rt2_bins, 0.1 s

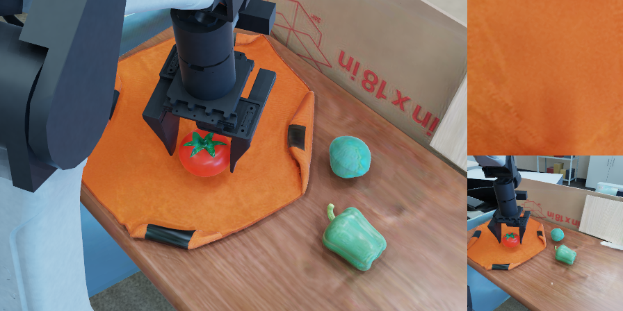R 280 140 29, 9 5 -99, 48 -88 0, 74. Camera 30 -189 588, 40 44 -81, 74 -67 0

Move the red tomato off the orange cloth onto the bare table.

0 128 128 128 128 128 128 2
